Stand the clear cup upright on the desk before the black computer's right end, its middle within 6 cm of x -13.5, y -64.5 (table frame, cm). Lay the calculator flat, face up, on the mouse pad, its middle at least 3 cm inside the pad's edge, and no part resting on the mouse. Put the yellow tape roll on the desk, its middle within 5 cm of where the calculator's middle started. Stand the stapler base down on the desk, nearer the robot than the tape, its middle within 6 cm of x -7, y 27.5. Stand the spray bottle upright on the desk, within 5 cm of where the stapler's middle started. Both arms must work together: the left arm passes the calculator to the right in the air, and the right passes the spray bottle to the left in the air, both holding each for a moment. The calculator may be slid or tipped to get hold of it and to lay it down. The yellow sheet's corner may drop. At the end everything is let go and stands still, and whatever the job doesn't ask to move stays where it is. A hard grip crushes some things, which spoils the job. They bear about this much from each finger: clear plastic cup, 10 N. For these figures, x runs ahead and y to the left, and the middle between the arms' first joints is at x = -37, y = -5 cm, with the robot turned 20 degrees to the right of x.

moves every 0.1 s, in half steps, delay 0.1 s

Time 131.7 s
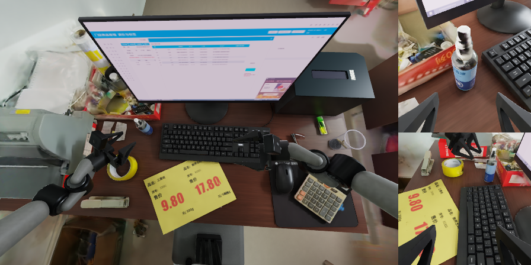C575 R522619269405531504505500600064e607552207 L432638284551549571581501442061e405546198

done
